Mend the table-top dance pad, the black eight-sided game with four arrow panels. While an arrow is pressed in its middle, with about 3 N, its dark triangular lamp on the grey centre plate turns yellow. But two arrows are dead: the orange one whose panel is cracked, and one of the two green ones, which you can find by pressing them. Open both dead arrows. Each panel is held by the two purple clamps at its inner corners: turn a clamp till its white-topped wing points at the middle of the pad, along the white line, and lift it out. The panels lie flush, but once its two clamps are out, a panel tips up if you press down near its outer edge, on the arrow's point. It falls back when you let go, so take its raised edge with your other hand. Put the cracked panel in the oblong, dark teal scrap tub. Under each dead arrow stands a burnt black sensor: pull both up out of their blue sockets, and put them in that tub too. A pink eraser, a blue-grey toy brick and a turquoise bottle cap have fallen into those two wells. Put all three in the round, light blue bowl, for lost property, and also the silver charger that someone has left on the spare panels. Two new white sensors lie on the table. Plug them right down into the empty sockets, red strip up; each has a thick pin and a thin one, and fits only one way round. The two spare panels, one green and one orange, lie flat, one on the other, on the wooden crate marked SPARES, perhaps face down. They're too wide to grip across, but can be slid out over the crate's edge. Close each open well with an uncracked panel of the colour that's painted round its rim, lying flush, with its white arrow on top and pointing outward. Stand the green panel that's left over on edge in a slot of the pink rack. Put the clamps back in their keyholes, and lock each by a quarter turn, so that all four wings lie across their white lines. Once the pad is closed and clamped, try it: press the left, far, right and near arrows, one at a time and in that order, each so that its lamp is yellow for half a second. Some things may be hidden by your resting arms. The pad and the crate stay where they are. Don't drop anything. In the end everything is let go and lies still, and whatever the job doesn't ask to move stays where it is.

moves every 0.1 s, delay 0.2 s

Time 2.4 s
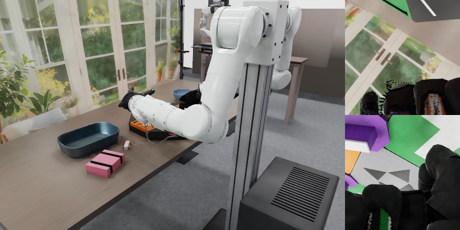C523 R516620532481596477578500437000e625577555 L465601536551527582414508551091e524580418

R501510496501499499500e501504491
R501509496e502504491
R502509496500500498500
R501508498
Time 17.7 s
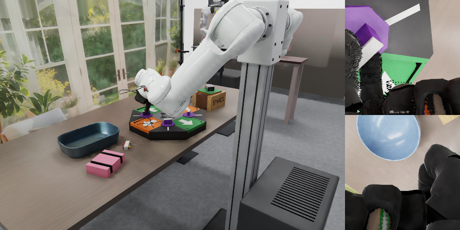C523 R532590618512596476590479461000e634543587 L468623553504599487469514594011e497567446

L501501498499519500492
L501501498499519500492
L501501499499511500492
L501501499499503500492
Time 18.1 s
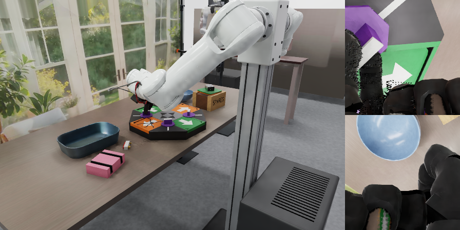C523 R532590618512596476590479461000e634543587 L468623553500599487496513599011e493563447

L502501499
L502501499
L502501499
L502501499
L502501499
L502501499
L502494499
L501487499
L495477499500499500492
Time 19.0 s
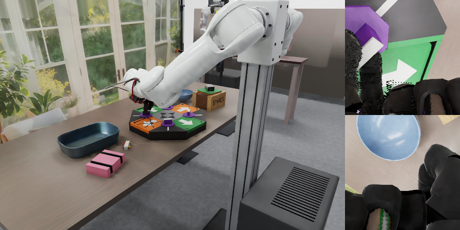C523 R532590618512596476590479461000e634543587 L468623552499599486501514599011e491561448

L486470500500495500492
L472479501501491501493
L464494501502488501493
L463503498501487500493
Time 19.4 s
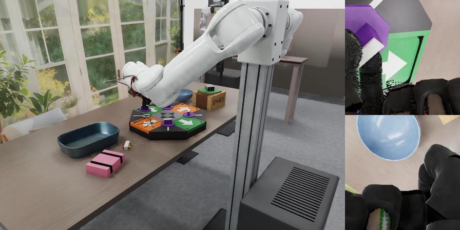C523 R532590618512596476590479461000e634543587 L466615552501599486497514599010e490559448

L464502499500487500493e496493507
L462501499500487500493e496492509
L463502499500487501493
L465508499501487501493
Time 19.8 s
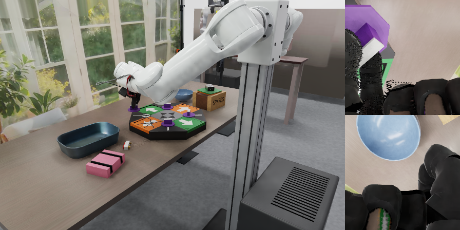C523 R532590618512596476590479461000e634543587 L451615551504599487480513597010e489558450

L467513500501488500493
L472513499500490500493
L484515500500495500493
L494517501
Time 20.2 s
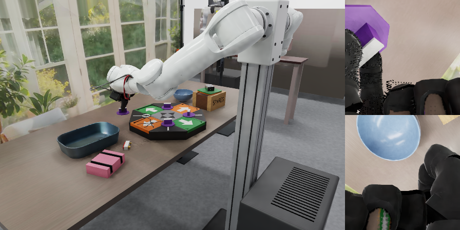C523 R532590618512596476590479461000e634543587 L438620551505599488463513592010e489556455

L498518500
L498513500
L498510500
L498506500
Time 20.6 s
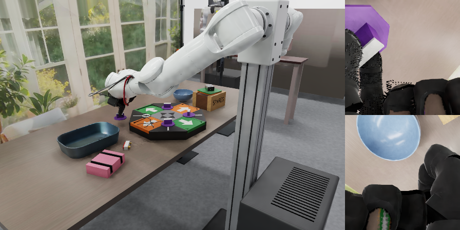C523 R532590618512596476590479461000e634543587 L435626551506599489461513591010e490556459

L499505500
L499505501
L499506501
L499506501
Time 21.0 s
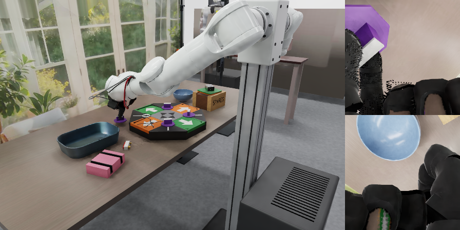C523 R532590618512596476590479461000e634543587 L435630550506599489461513591010e491556462

L498505501
L499503501
hold
hold
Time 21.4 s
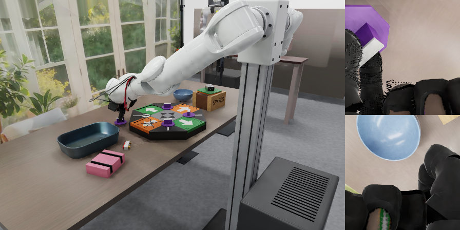C523 R532590618512596476590479461000e634543587 L435632551506599489461513591010e492556464

hold
R493504493501506500537 L499499500500499501523
R485509485503512500537 L499499500500499500523
R480515475503514499520 L499500500500500500514
R478517472503515499500
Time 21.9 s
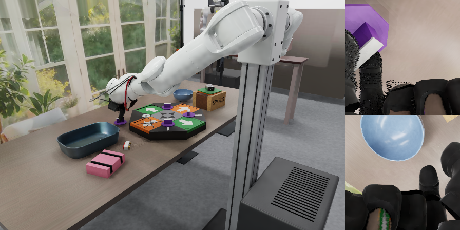C523 R530590617510597478587481454023e633545587 L435632551505599488460513591020e492556464

R476516471503515500500 L500490501
R475514471503515500500 L500482500
R474514471502515500500 L499478500
R473514471502514501500 L499478500
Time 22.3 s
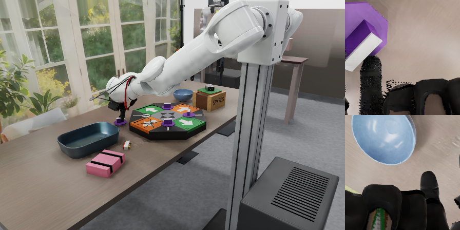C523 R522597609506598483572483433034e625553584 L435630551505599488460513591028e491556463

R474514472503515500500 L499486501
R475515473503516500500 L499495501
R474515472503515500500
R475516473503515499500
